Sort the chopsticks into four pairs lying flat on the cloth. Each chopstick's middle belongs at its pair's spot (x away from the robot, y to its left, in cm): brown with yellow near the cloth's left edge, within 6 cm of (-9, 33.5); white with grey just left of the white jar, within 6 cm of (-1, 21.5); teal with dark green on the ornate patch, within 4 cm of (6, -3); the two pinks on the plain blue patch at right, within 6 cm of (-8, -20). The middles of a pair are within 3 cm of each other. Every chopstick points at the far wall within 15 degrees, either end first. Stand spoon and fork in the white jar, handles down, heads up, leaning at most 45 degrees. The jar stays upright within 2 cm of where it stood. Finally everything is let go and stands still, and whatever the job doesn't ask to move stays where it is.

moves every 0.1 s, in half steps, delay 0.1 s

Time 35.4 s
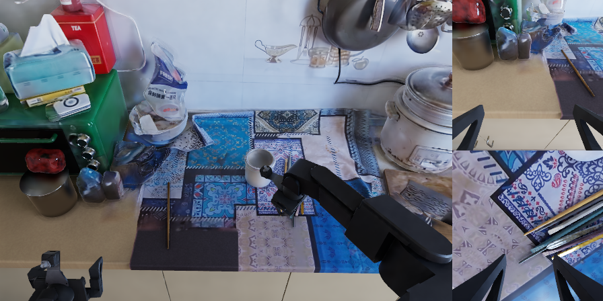C546 R548709395496599517569490571045e593642324 L419691344502536593600498499100e412701227

R487500493515548513487
R487500493517550511500
R489494500520550511500
R484492498518550513500
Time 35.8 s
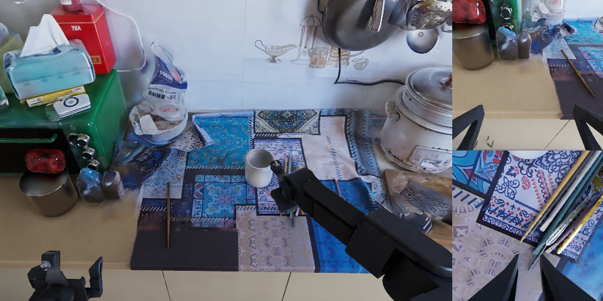C546 R548709395499595530593490536023e596648320 L419691344502536593600498499100e412701227

R482496498518550513500
R472498500520548514500
R459502498517540514500
R459506498513534513500
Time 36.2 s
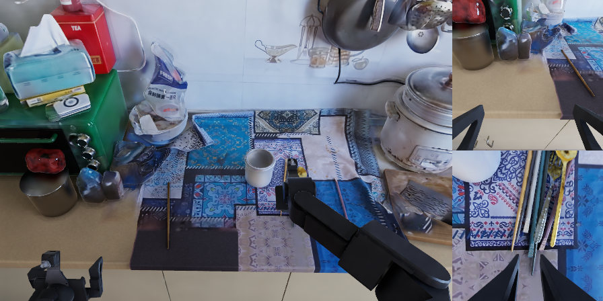C546 R551708396508591541600494494023e594655318 L419691344502536593600498499100e412701227

R472518500508520509500
R479530501504508504500
R489532497
R493524499
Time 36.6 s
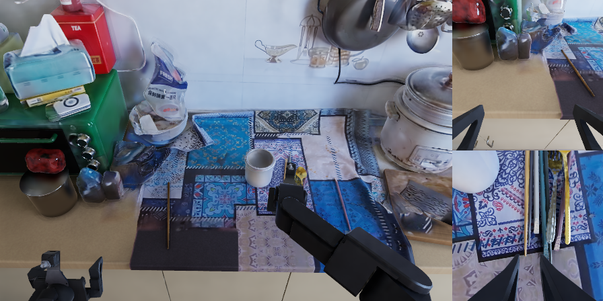C546 R548712396509589545598499481023e589661318 L419691344502536593600498499100e412701227

R492508500
R490502501
R486500500
R486500500
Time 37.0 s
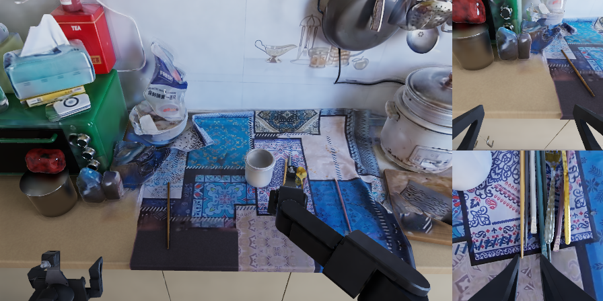C546 R548714396510589544598499479023e588662318 L419691344502536593600498499100e412701227

R486500500
R486502500
R490502499
R496500499
hold
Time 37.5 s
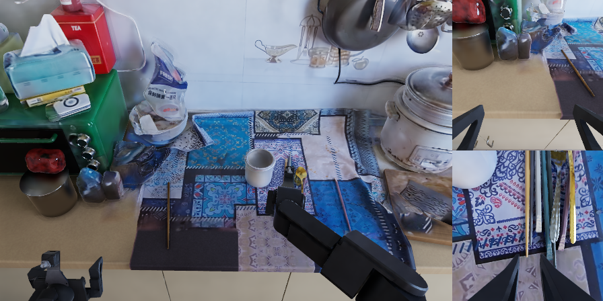C546 R547714396510589544598499480023e588662318 L419691344502536593600498499100e412701227

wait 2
R497504503
R494510503
R493514501
R496520499
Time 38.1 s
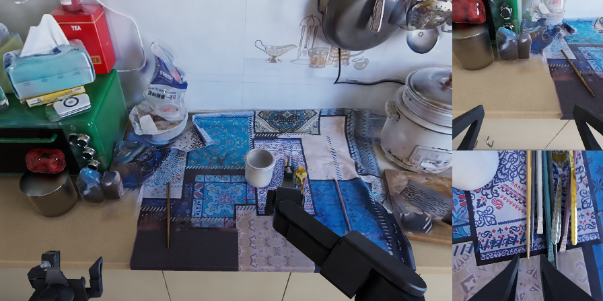C546 R546714396509589545598500480023e587663318 L419691344502536593600498499100e412701227

R501520499
R503518497
R501512499
R499506499
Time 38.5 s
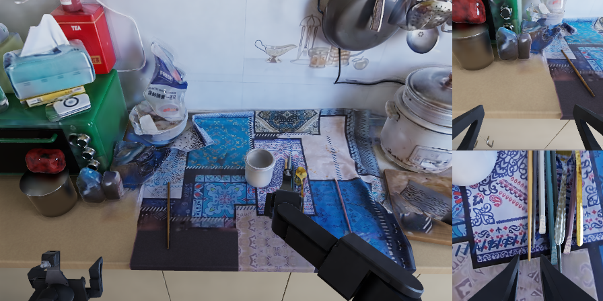C546 R546717396510589545598499480023e586664318 L419691344502536593600498499100e412701227

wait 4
R499504499
R500506500
R500508500
R500510500
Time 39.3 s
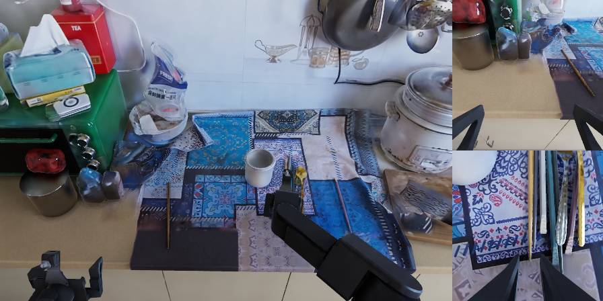C546 R546718396510589545598499480023e586665318 L419691344502536593600498499100e412701227

R499510499
R500512497
R500512497
R500514497
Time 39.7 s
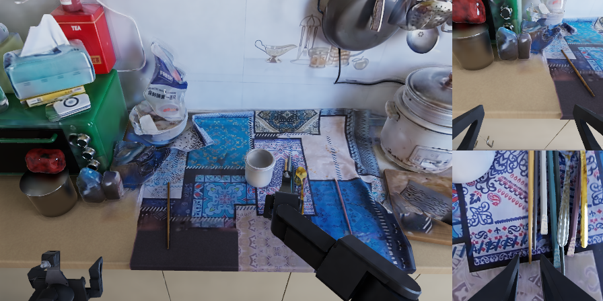C546 R546719396510589545598499480023e585665317 L419691344502536593600498499100e412701227

R499512499
R499514499
R500500500500500500500
R500500500
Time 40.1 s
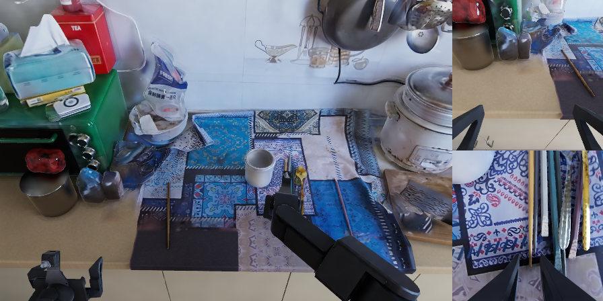C546 R546720397510588546598499480023e585666317 L419691344502536593600498499100e412701227

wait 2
R500502500
R500506500
R500504500500500500476
R500504500500500500476
R503504497500500500489
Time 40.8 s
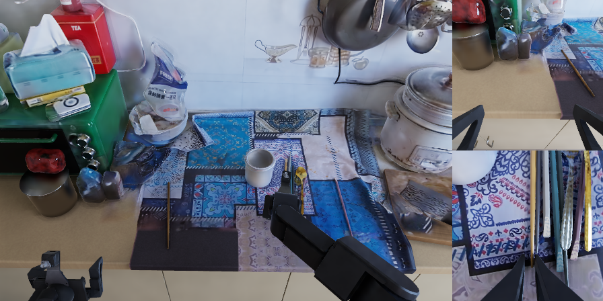C546 R545720397509588546598500481007e585666317 L419691344502536593600498499100e412701227

R504504499
R504504499
R506504497
R504504496
R506504497
R503504497
R506504497
R506504497
R506504497
R506504497
R506504497
R506492503
R507480507
R511444523
R514410537
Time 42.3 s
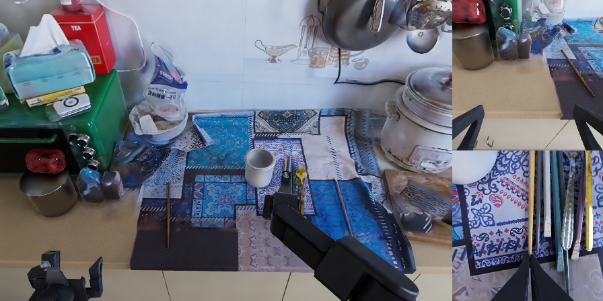C546 R545720397509589545598500481002e585665318 L419691344502536593600498499100e412701227

R517368540507500499498
R527346530507502499498
R510364510509498497498
R487382499510494499498
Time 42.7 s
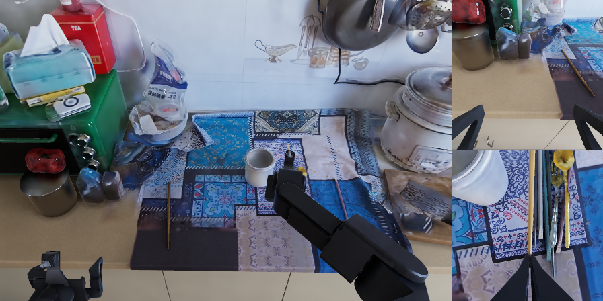C546 R546701400508590542598501479002e587655322 L419691344502536593600498499100e412701227

R432416477507488501498
R401432468507486501498
R377450464508482503498
R352460461508478506498e436472538
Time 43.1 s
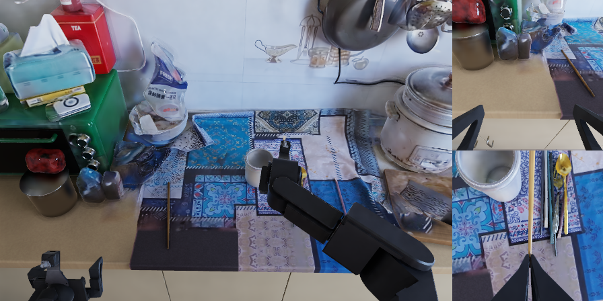C546 R537689395507590543598502482002e586649325 L419691344502536593600498499100e412701227

R349470455506478506498e428472538
R363470458507480501498
R364472462508482503498
R363478458507482504498
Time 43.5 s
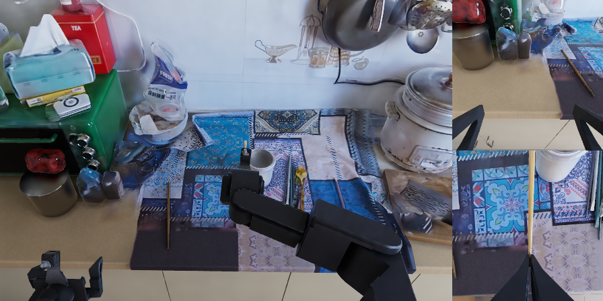C546 R511688386499590544600505492002e572647331 L419691344502536593600498499100e412701227

R364484460506482506498
R369494458506482506498
R380528461504486504498
R394562464503488503498e415552485
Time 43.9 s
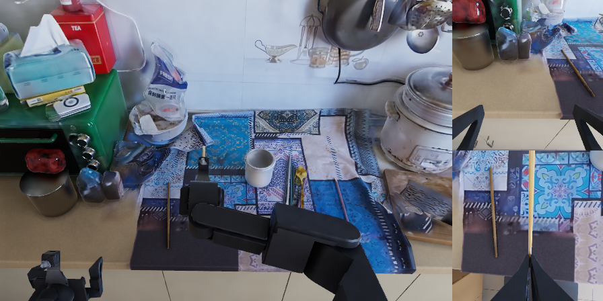C546 R485687378490588546599510503002e555650334 L419691344502536593600498499100e412701227

R425604467497494500498
R449616474496496499498
R477602489
R493582496
